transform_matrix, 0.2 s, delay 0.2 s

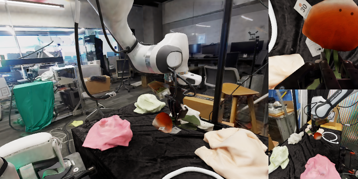R 561 22 117, 1 0 -100, 37 93 0, 21. Camera 157 -314 423, 50 81 -29, 83 -54 -8
matrix: -0.929 0.371 0.014 0.561 0.371 0.929 -0.002 0.022 -0.014 0.003 -1.000 0.117; gripper: 0.021

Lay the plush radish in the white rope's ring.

matrix: -0.802 0.598 -0.001 0.529 0.598 0.802 0.004 -0.022 0.003 0.002 -1.000 0.130; gripper: 0.000
